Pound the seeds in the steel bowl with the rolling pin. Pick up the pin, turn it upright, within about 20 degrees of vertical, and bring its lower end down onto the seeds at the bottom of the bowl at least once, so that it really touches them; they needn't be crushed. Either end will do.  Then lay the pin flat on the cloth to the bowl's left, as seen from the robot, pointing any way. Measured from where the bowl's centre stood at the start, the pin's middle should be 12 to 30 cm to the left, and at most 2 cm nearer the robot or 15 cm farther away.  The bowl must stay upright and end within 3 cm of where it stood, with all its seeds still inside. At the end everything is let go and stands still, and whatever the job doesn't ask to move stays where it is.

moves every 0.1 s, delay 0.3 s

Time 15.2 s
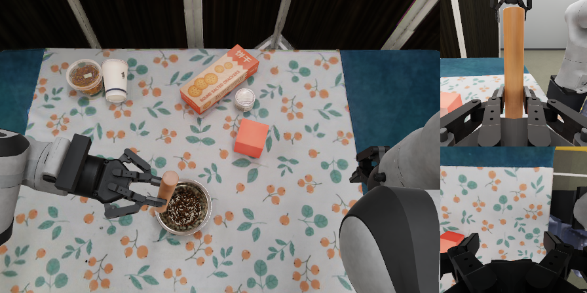C569 R558632274501600498502498400085e558545158 L476651285596520482483495402024e432544225

L505498507503499493490
L505499507503499493490
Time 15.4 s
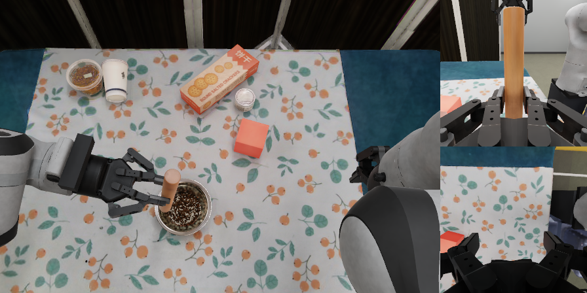C569 R558632274501600498502498400085e558545158 L478651286597517482483496402024e432545227

L505499507504499493490
L502500507504499495490
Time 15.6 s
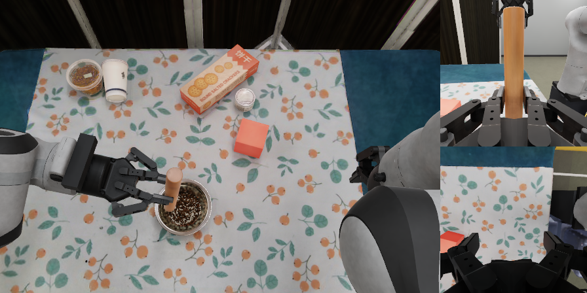C569 R558632274501600498502498400085e558545158 L479651286597515482483496402024e433546228

L499500506504499496490
L496500505504499497490
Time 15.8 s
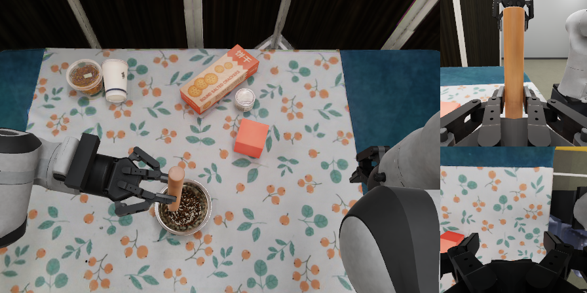C569 R558632274501600498502498400085e558545158 L481650287598512482483496402024e433546229

L495499505504499497490
L495499505504499497490
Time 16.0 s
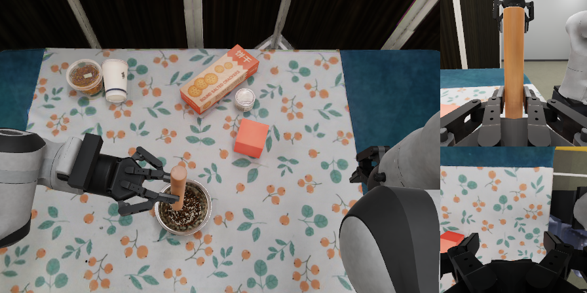C569 R558632274501600498502498400085e558545158 L482651287598511482482496402024e434547230

L495499505504499497490
L495499504503499498490
